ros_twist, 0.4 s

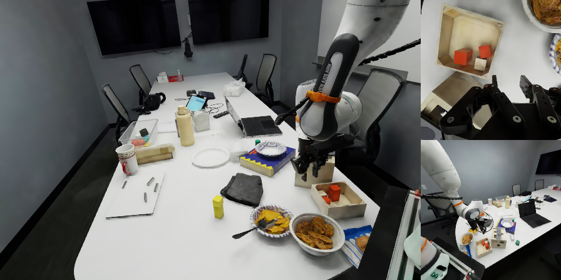R 352 -139 129, -6 -4 -100, 49 87 -6, 44. Camera 109 562 630, 66 -62 -43, -72 -69 -10

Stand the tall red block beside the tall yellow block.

twist: {linear: {x: -0.109, y: -0.141, z: -0.091}, angular: {x: 0.05, y: -0.05, z: -0.24}}
gripper: {position: 0.044}
